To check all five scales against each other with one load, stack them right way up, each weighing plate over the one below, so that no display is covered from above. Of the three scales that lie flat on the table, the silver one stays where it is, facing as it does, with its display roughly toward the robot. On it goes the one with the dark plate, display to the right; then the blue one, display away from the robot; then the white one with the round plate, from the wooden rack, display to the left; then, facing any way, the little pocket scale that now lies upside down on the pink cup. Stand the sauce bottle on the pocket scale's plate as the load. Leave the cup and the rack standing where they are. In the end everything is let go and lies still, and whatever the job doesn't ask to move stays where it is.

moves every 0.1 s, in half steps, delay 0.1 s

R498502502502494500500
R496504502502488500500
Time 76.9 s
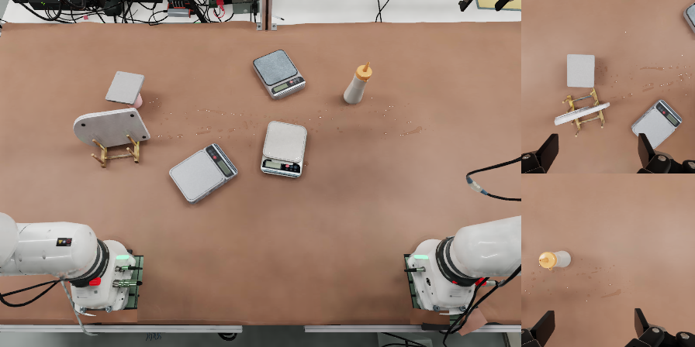C570 R641650409498600508600502501085e641594286 L403634399500600502598500482084e382593285

R478520514506472500489
R458536526510458500489
R422568545514446498483
R394592557514438498494
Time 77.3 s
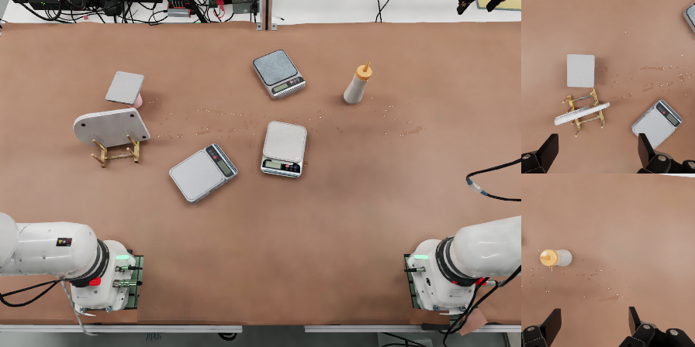C570 R637654413498599511598500518074e640594287 L403634399500600502598500482084e382593285

R378608565514436498489
R374612569514438496495
R376612571514440496491
R380608573514442494495
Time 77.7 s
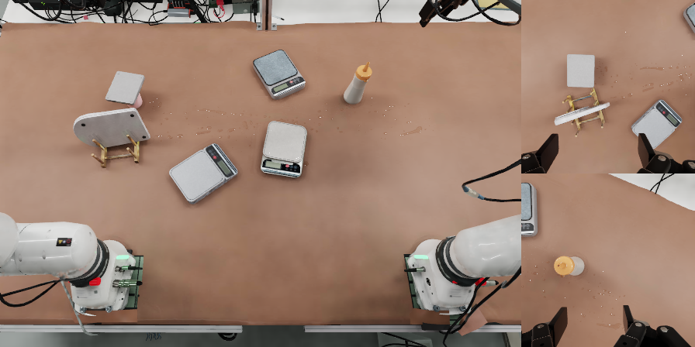C570 R618671422495598517588497548062e638597293 L403634399500600502598500482084e382593285

R382606575516442492491
R385604577516442490500
R385604577518440488492
R385602581518438488500
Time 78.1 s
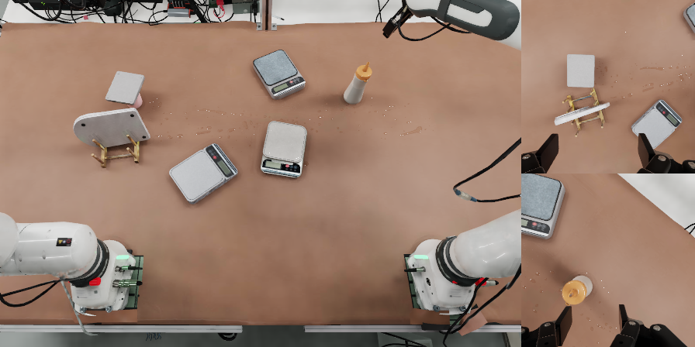C570 R599688432492597522570490571053e634602303 L403634399500600502598500482084e382593285

R383600587518438488492
R381598591518436488495
R379598595520436486491
R375600597522434486495
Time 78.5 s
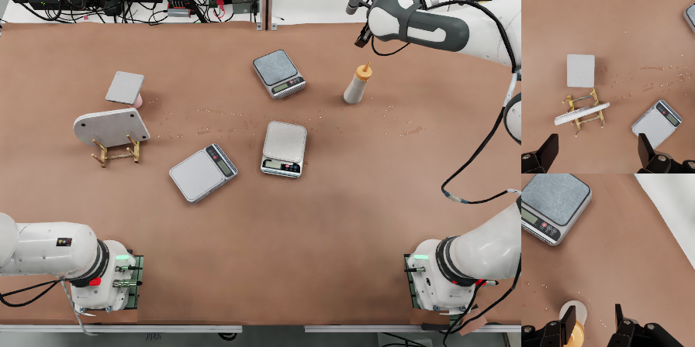C570 R582705441490596527543480588045e628611315 L403634399500600502598500482084e382593285

R373600599522434486491
R371602599524432486495
R373604601526432484490
R375606601526430484495
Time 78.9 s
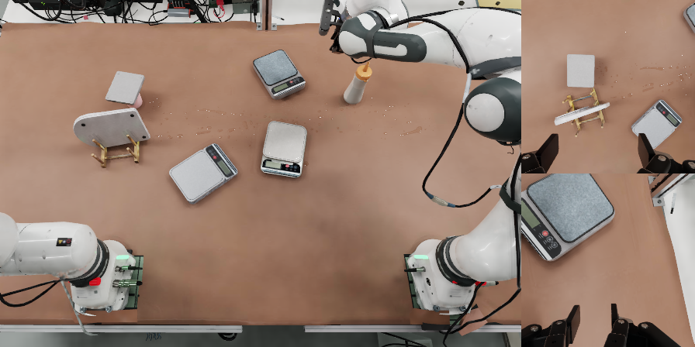C570 R563722451487594533509468594035e622626328 L403634399500600502598500482084e382593285

R387602593526434482489
R399596587526438484494
R422578573524448486489
R442564560522456488495
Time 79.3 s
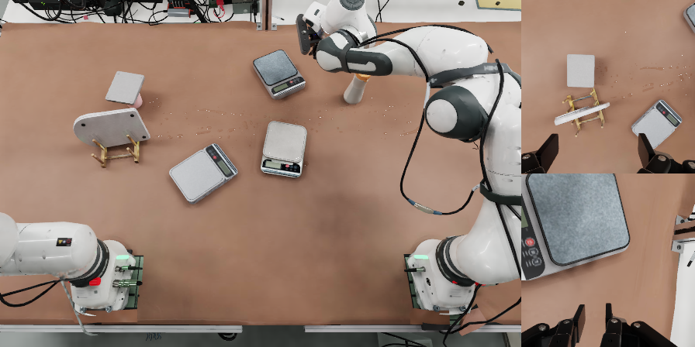C570 R548739460483591537475460588024e615644336 L403634399500600502598500482084e382593285

R464538546518468492493
R478520536514476494500
R486500528510486496500
R488490522508492498500
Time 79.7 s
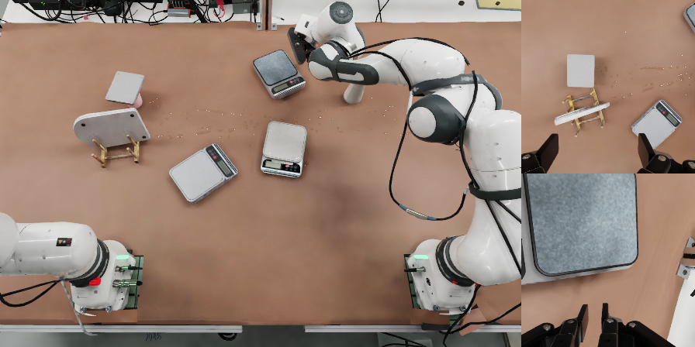C570 R545746464482590540462456582017e613654339 L403634399500600502598500482084e382593285

R490486516506494500500
R488488514506496500500
R490492512504496500500
R490492512
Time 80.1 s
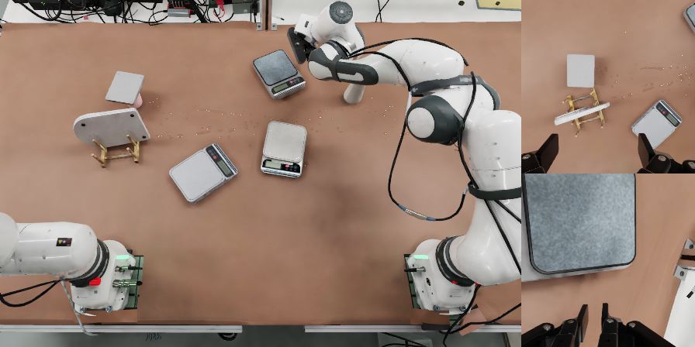C570 R545745465482590541462455581017e613655339 L403634399500600502598500482084e382593285

R492494510
R494498506
R498502504
hold
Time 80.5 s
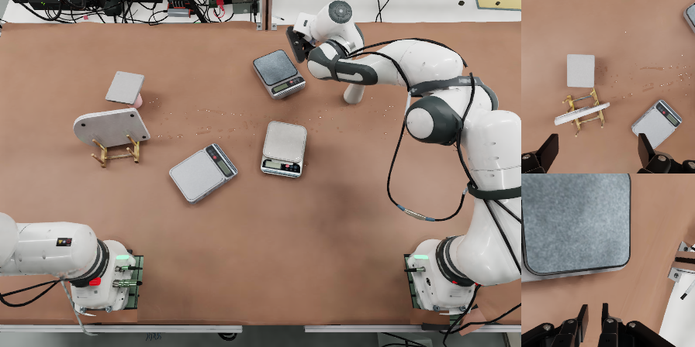C570 R544744466481589542461454580017e613656339 L403634399500600502598500482084e382593285

hold
hold
hold
hold
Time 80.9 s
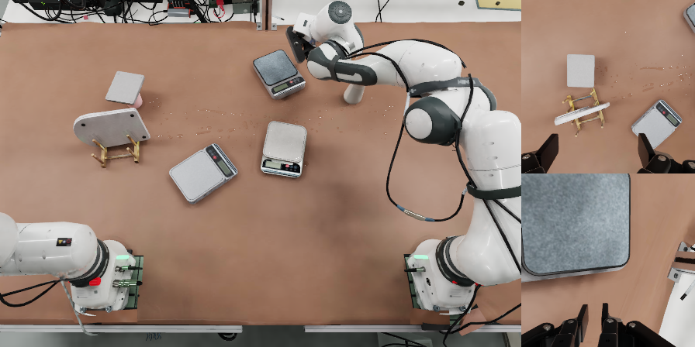C570 R543745466481589542461454579017e613657339 L403634399500600502598500482084e382593285

R502498498
R502498498
R502498498
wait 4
R502514496
R502528492
R500540492
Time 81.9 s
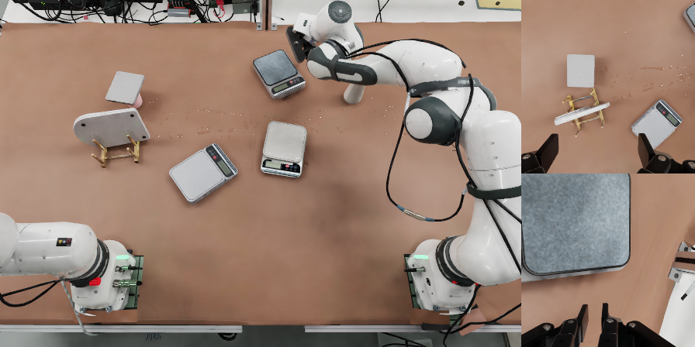C570 R544745466481589542460454580017e613657339 L403634399500600502598500482084e382593285

R498548494
R498538496
R494532500
R490526502
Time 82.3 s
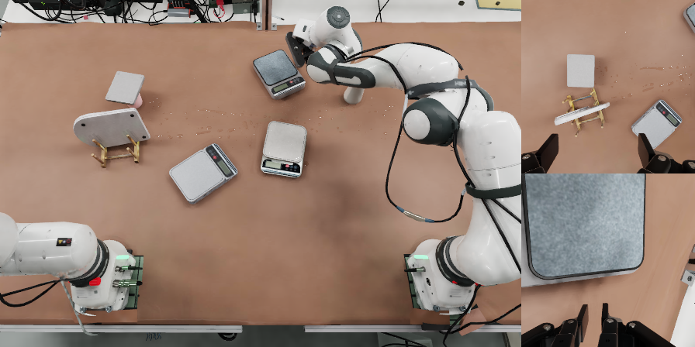C570 R544751465482590540460456580017e612659340 L403634399500600502598500482084e382593285

R490522504
R488520504
R486520504506500502500
R484516504506500502500
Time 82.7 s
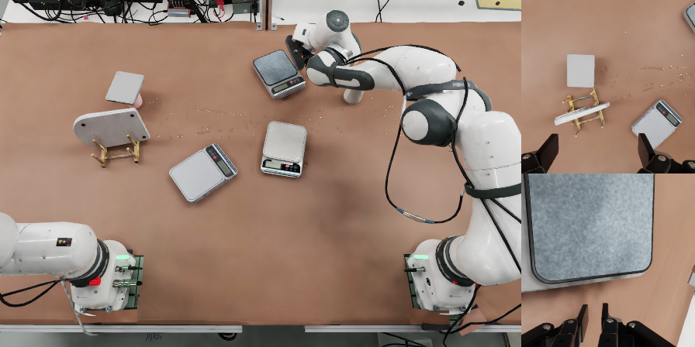C570 R544754464482590540459456580017e612660340 L403634399500600502598500482084e382593285

R484516504506502502500
R484516504
R486512506
R490508508506502502500
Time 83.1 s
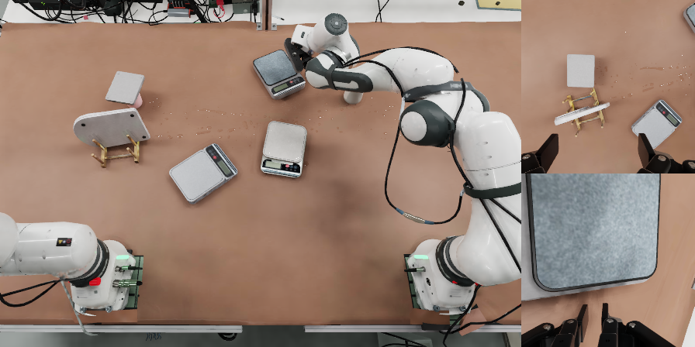C570 R543755463481590539459456580017e612661340 L403634399500600502598500482084e382593285

R492504510506504502500
R494504510506504502500
R494504510506504500500
R494504510506504500500
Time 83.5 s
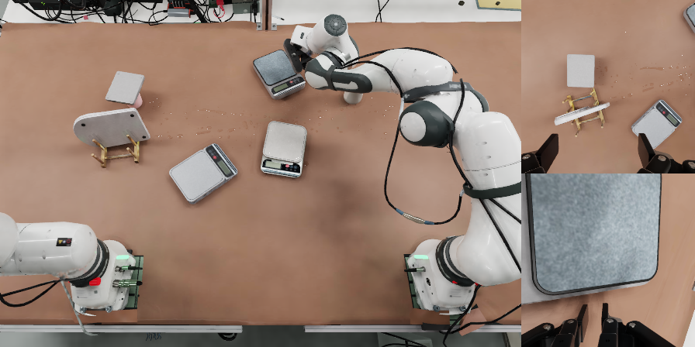C570 R542756463481590540459456580017e611662340 L403634399500600502598500482084e382593285

R494504508
R496504506
R498502504
hold
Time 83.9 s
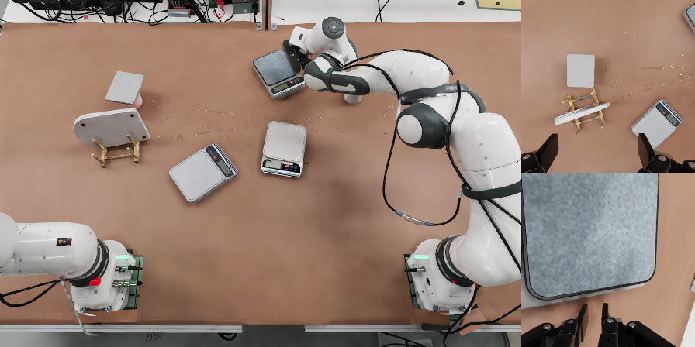C570 R541757464481589542460454579017e611663340 L403634399500600502598500482084e382593285

R504498502
R504498500
hold
hold
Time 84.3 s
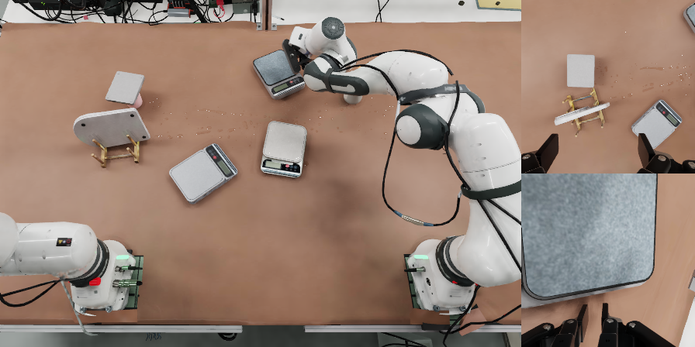C570 R541756464482589543460454579017e610663339 L403634399500600502598500482084e382593285

hold
R498498496
R496498496
R488498492
R482498488
R474498484498498500500
R468498482
R462498478498496500500
R458498476498494500500
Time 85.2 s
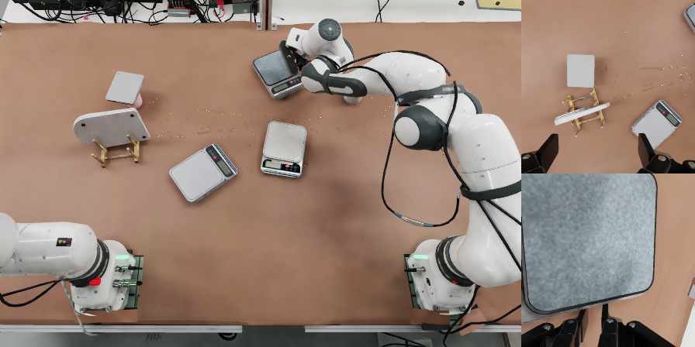C570 R537756462481588542460453579017e609663339 L403634399500600502598500482084e382593285

R452500472498494500500
R446500470498494500500
R444500468498492500500
R442500468498492500500
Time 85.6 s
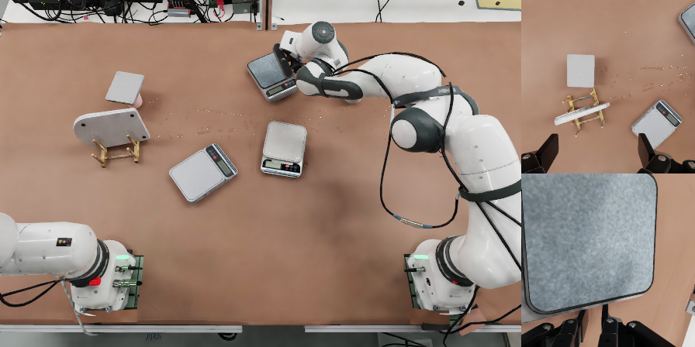C570 R530756459479588542457453577017e606663338 L403634399500600502598500482084e382593285

R444502468498492500500
R444502468498494500500
R446504466496494500500
R446504466496494500500
